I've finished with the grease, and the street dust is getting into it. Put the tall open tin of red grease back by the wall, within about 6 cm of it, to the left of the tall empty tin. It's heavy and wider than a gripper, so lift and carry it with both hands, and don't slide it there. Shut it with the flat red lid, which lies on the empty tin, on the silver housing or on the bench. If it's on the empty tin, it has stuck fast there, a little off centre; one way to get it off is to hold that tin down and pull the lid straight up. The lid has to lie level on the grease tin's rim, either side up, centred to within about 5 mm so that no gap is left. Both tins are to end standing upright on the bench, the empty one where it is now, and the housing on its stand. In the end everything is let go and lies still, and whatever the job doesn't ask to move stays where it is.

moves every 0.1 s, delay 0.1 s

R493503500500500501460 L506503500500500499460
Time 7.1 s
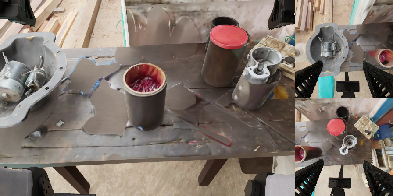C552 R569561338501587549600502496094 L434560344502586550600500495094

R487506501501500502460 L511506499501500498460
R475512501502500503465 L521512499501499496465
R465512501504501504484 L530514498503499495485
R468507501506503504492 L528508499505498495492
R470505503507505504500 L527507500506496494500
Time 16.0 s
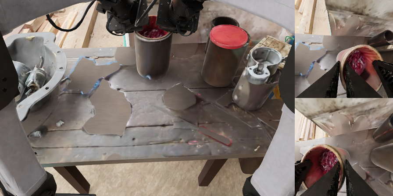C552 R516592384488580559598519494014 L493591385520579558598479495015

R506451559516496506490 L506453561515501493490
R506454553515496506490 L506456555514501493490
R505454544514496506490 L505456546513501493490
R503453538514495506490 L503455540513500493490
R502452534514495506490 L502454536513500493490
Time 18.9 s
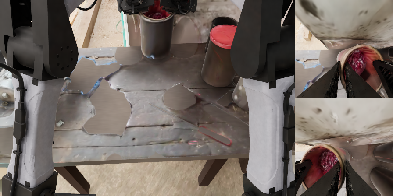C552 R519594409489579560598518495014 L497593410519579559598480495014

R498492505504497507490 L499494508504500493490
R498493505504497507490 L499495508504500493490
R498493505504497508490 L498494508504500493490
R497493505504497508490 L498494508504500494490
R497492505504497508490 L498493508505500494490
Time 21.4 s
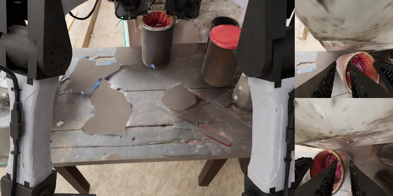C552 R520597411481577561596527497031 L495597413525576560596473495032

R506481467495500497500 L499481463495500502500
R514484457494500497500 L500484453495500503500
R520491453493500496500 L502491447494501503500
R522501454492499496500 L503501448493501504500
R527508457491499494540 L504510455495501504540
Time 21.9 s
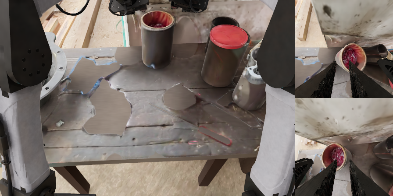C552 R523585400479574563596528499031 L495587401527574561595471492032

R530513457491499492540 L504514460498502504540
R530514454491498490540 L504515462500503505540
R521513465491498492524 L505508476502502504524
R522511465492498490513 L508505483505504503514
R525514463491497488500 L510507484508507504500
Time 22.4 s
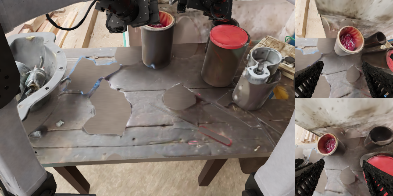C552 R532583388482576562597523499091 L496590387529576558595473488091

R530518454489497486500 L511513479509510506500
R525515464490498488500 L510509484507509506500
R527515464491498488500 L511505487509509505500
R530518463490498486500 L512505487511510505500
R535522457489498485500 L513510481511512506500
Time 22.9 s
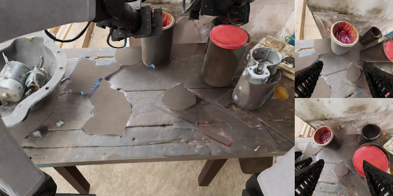C552 R540582377486578561599515504093 L499592380535570563594475476093

R541521460490499486500 L517511477513515506500
R544523463490499486500 L519511476515517506500
R536523472490499488500 L516508482513514505500
R527525479490499491500 L519506481514515504500
R521525484490499494500 L521506479516517504500
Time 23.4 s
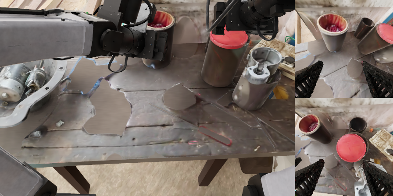C552 R554584367493580560600504505093 L504597371543562566589484457093

R516523486491500495500 L525513473517518504500
R510517489492500496500 L530515473518519502500
R503514491493499497500 L536517481519516498500
R503512491494499498500 L541518488520513495500
R503512491494500498500 L537513495516509494500
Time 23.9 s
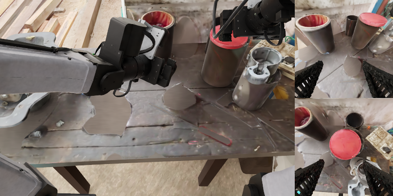C552 R558587366496582558600501506093 L511604361555550567579496439093

R502512491494500498500 L537520500515506493500
R502511492494501499500 L537521502515503491500
R502509493494501499500 L538525502514502490500
R502508494495501499500 L537527501514501490500
R502507496496501499500 L536522504515500488500
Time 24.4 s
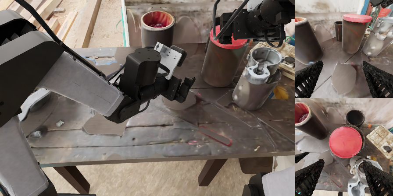C552 R558588364496583555600501507093 L526613360566533568572499431093

R501505498 L535519505515500488500
R502504500 L525508505512499491500
R502503501 L524499508511499491500
R501503502 L522498510510498492500
R501502502 L523510509507499495500
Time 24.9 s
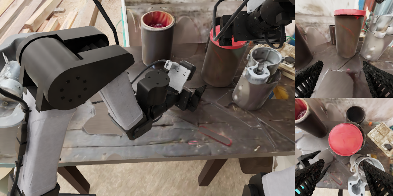C552 R558589363496585553600501506093 L535619361570515570571499429093

R501502502 L519521505504499499500
L515521503503499500500
L513517502
L512517502
R499498501 L511519502
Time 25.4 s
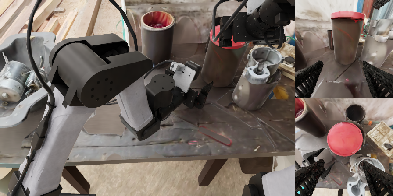C552 R558590363497585552600500506093 L540620364571507570571499429093

R499498501 L511522503500499503500
L511525503499499504500
L510526502498499504500
L508523501498499504500
L506523499498499505500
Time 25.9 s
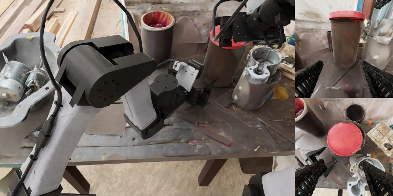C552 R558590363497585552600500506093 L543620366571504570571500429093

L505523498498499505500
L505524498498499505500
L505524498497499505500
L505523498497499505500
L504520498498499504500
L503514499498499503500
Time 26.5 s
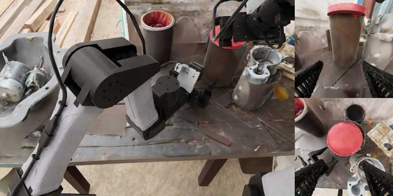C552 R558590363497585552600500506093 L544623366571505571571500429094

L501509500
L500504501
L500503500
L500503500
L500502499
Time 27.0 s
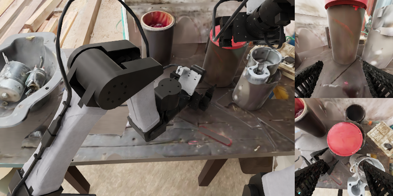C552 R558590363497585552600500506093 L544625366570507571571501430094

hold
hold
hold
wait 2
R500501503 L507499505
R500502506 L514499511
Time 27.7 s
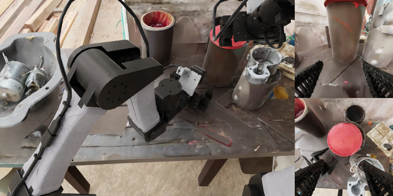C552 R558590364497585553600500506093 L544626366570508571571501430094

R500503509 L521500517
R500504510 L522505517
R501502510 L518510514498500503500
R500501511 L514512511498500503500
R500500512 L511511510498500503500
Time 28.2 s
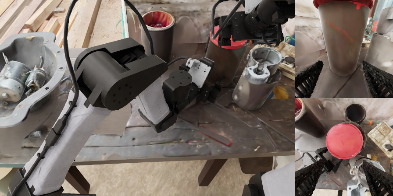C552 R559591366497586551600500506093 L552623372570505571571501430094

R500501511 L509510509498500502500
R500501510 L506509507
R500500510 L505508507
R499499511 L505507507
R499499511 L505507507
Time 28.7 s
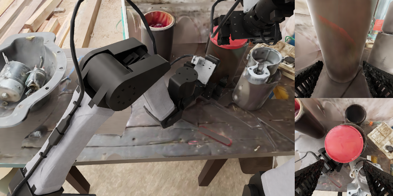C552 R559592368497586551600500506093 L556624375570507571571501430094

R499499509 L504507507
R499500507 L503507506
R499499506 L501506505
R499499506 L500506504
R499499505 L500506503
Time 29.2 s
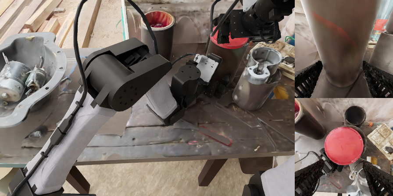C552 R559592369497586551600500506093 L557624377570507571571501430094

R499499505 L499506503
R499499504 L499506503
R499500503 L499506502
R499500502 L500506502
L500506501
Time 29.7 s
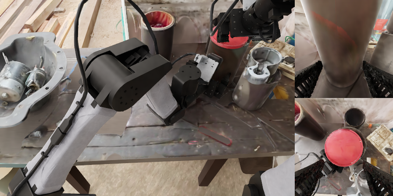C552 R559592370497585553600500505093 L557624377570507572572501430094

L500504500
L500502499
L500499499500501500494
L501497499500501499494
L501497499
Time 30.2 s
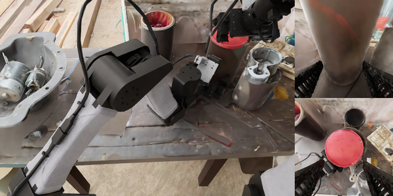C552 R559592370497585553600500505093 L557627377569509572572501430091

L501497499
L501497499
L501497499
L501497499501501499494
L501497499501501499494
L500497499
L500497500
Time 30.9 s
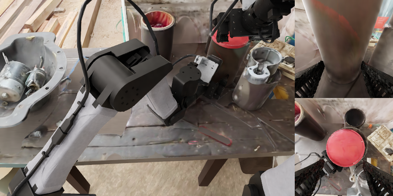C552 R559592370497585553600500505093 L558627377570509571571501430085

L500497500
L500497500
L500497500501500500494
L500497500501500500494
L500498500500500499495
L499498500
L499498500
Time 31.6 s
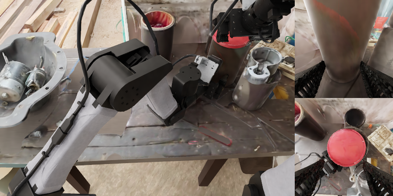C552 R559592370497585553600500505093 L558626377570509571571501429080

L499498500
L499498500
L499498500
L499498500
L499498500
L499498500
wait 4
L499499501500499500516
L499499501500499500516
L499500501500499500509
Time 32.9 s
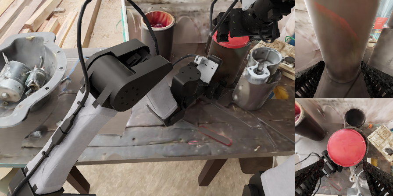C552 R559592370497585553600500505093 L558626377570508571571501429089

L499500501
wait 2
R501501500 L501500502
R502501501 L503500503
R503501502 L504500504
R504501503 L505500505
R505501503 L506500506
R505502502 L507500507
R504501502 L506502506
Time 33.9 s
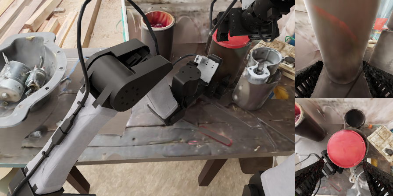C552 R559592371497585553600500505093 L558625377570507571571501429093

R505501501 L505505505
R505501501 L504507505
R505501500 L504508504
R505501500 L504508504
R505501500 L504509504498500503500
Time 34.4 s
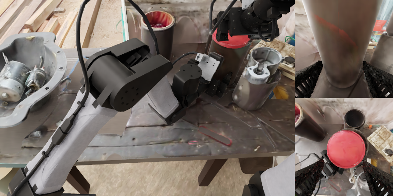C552 R559592372497585553600500505093 L559624378570506571571501429093

R504501500 L503510503498500503500
L502510502
L500509501
L500510500
L499509500
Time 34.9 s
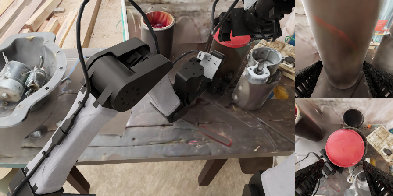C552 R560592372498585553600499505093 L560623379570506571571501430094

L499509500
L498509499
L498505500
L499497500
L499494500
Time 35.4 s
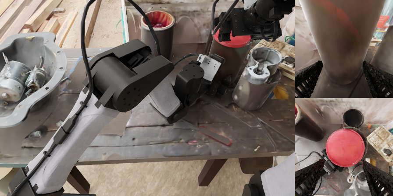C552 R560592372498585553600499505093 L560627378570510571571501430094

L499493500
L499494500
L499494500
L499494500
L499494500
L499494500
L499494500
L499494500
L499494500
L500494501
L500494501
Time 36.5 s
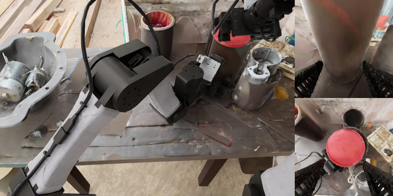C552 R560592372497585553600500506093 L560628378570510571571501430094

L500494501
L500495501
L500496501
L501496501
R501501503 L501496500
R503502505 L501496500
R503504506 L501496500
R503504506 L501496500
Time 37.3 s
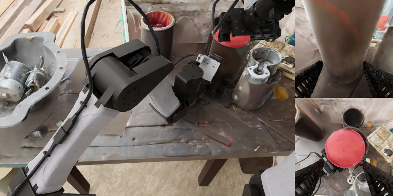C552 R561593372497585552600500505093 L559627378570509571571501430094

R501504505 L501497500
R500505505
R500506503
R500508502
R500509500
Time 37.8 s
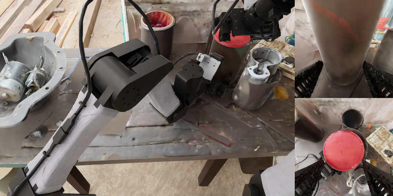C552 R561593374497585553600500505093 L559626379570509571571501430094

R500510498
R499511497
R499511497
R499509497
R499504499
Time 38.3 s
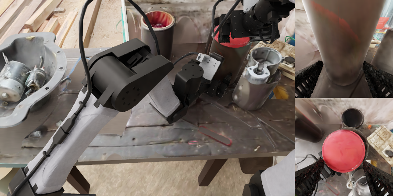C552 R561595374497585553600500505093 L559626379570509571571501430094

hold
hold
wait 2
R500501499
R500502499
R500503499
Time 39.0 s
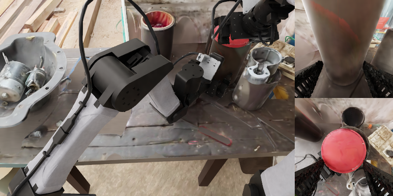C552 R561596373497585553600500505093 L559626379570509571571501430094

R500502500
hold
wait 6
R500499502
R500499501501500500494
R500499501501500500494
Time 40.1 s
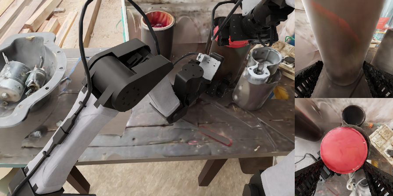C552 R561597373497585552600500506092 L559626379570509571571501430094

hold
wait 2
R500500501501500500490
hold
R500500501500500500504
hold
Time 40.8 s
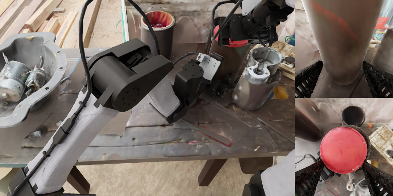C552 R561597374497585553600500506091 L559626379570509571571501430094

hold
R500500500500500500490
hold
hold
hold
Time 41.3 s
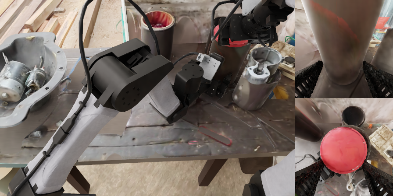C552 R561597374497585553600500506091 L560626379570509571571501430094

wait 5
R500500500 L501500501
R500500499 L501501501
L502501502
L501502502
L501504501
R500500498 L501504502
L501504502
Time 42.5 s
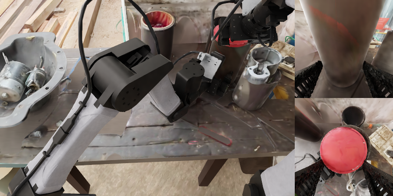C552 R561597374497585553600500506091 L560625379570508571571501430094

R500500498 L501504501
R499500498 L501504501
R499500497 L501504501
R499500497 L501504501
R500500497 L500504501
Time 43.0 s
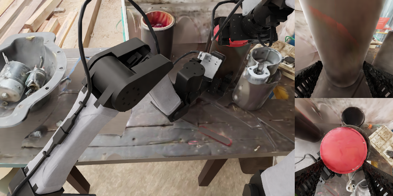C552 R562597374497584554600500505090 L560625379570509571571501430094

R500500497 L500504500
R500500497 L500503500
R499500497 L500503500
R499500497 L500503500
R500500497 L500503500
R500500497 L500503500
R500500497 L499503500
R499500497 L499503500
R500500497 L499503500
R500500497 L499503500
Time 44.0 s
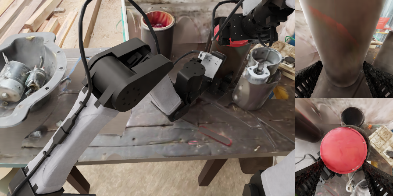C552 R562597374498584554600500505090 L561625380570508571571501430094

R500500497 L499503500
R499500497 L499503500
R499500497 L499503500
R500499498 L499503499
R500499498 L499503500
R500499498 L499503500
L499503499
L499503499
L499503499
L499503500
L499503500
L499503500
L499503500
L499503500
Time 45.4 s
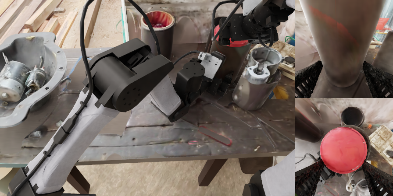C552 R562597374498584554600500505090 L561625380570508571571502430094

L499503500
L499503500
L499503500
L499503500
L499503500
L499503500499500500493
L499503500499499500493
L499503500499500500494
L499503500499499500495
L499503500499499501495
L498503501499499501495
L499503500499499501490
L499503500
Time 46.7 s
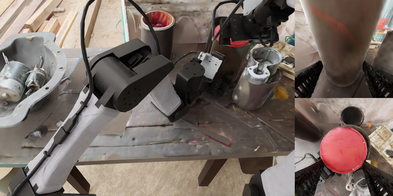C552 R562597373498585553600500505090 L561625379571507571571502429093

L499503500499499500492
R498500501 L499502500499499500495
R498500501 L498503501499499501495
R498500501 L498502501499499501495
R498500501 L498502501499499501490
R498500501 L498503501
R498500501 L498502501
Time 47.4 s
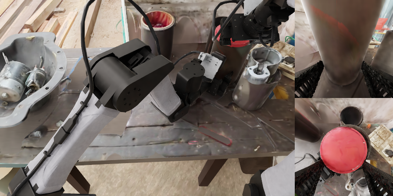C552 R563596373499584553600499504090 L561625379571507570570502429087

R497500501 L498502501499499500494
R497500501 L498503501499499501494
R497500501 L498502501499499501494
R497500501 L498503501499499501504
R497500501 L498503501
R497500501 L498502501
R497500501 L498502501
R498500501 L498503501
R498500501 L498503501
R497500501 L498502501
R497500501 L498503501
R498499501 L497503500499499500514
R498498501 L497502500499499500510
R498495501 L494502498499500501507
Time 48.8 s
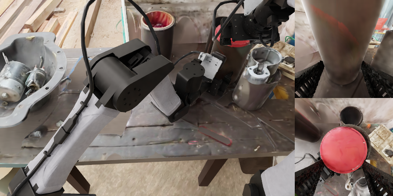C552 R562596373498585553600499504090 L561625379571507570570502429090

R499492503 L492501497499502500500
R498491502 L488501495499505500500
R497491503 L484501494499508501500
R495491503503500499490 L481500494499510501500
R496491504504500499490 L482495493500511500500
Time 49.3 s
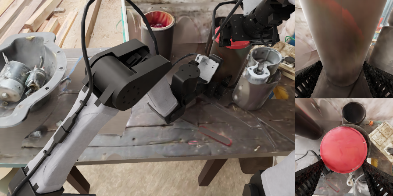C552 R561596371497587550600501506090 L559628377575509565565501424094

R499491506505501499490 L487487495502508499500
R501491506506502499490 L491481495503507498500
R501491506506503498490 L492478495504506498500
R500493506506503498490 L493477497504504498500
R501494507507504498490 L494475498504502497500
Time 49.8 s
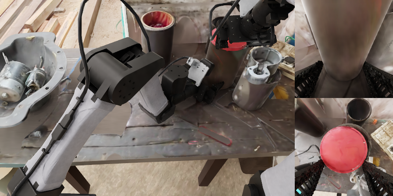C552 R558596369495588547600501509090 L555633376581513557558499418094

R503497509507504498490 L496473499505501497500
R505499510507505498490 L496473500505500497500
R506500511507505498490 L496473501504500497500
R506501512507505498490 L496473501504499497500
R507501512507505498490 L498474501504499497500
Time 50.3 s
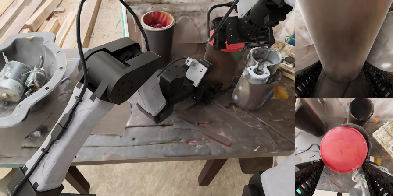C552 R557596368494588547600501509090 L554632375582513555556499417094

R508501513507505498490 L500478502504499497500
R508501513507505498490 L500486502503500498500
R508501512506505498490 L499495501
R508501512506505498490
R508501512506505498490
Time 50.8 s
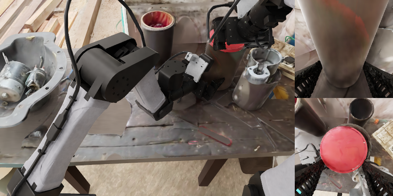C552 R557596368494588548600501509090 L554626375583509555555500417094

R508501512506504498490
R507500512505504498490
R507500512505503498490
R506500511504502498490
R506500510504501498490
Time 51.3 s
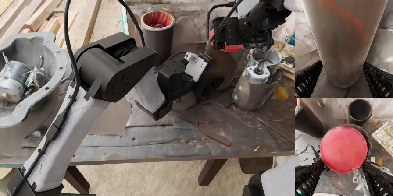C552 R557596368495586550600502507090 L554626375583508556556501417094

R505500509503501498490 L501502499
R505500508503501498490 L501503499
R504500507 L501503498
R504500507 L501502498
R503500506 L501503499
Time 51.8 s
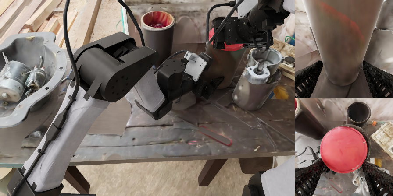C552 R557597370495585552600502506090 L554625376583508556556501417094

R502500505 L501503499
R502499504 L501502499
R502499503 L501503499
R501499502 L501502499
L501502499
